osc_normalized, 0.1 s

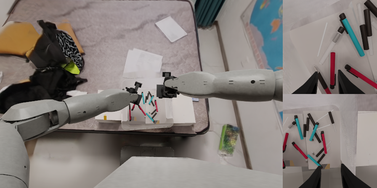R 458 -65 349, 21 0 -98, -1 -100 0, 29. L 474 113 200, 24 -4 -97, -35 -93 -4, 29. Base. Head 0 68. Camera 160 58 1094, 37 1 -93, 2 -100 0

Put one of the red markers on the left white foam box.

[0.000, 0.000, 0.000, 0.000, 0.000, 0.000, 0.38, -0.045, -0.003, -0.042, -0.001, 0.021, -0.005, 0.38, 0.000, 0.000, 0.000, 0.000, 0.000]
